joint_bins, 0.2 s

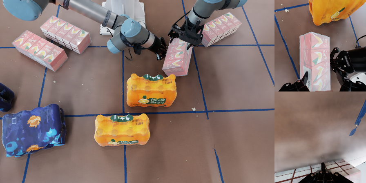R joints 14 -32 52 -21 107 -166, 275 236 20, -6 70 -71, -96 14 23, 0. L joints -27 -95 -119 -106 -114 -54, 292 272 109, -5 -15 -99, -34 -93 16, 88. Camera 852 -4 791, -42 7 -90, 6 100 5

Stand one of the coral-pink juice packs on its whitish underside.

128 112 151 120 128 128 0 136 117 124 152 141 126 255
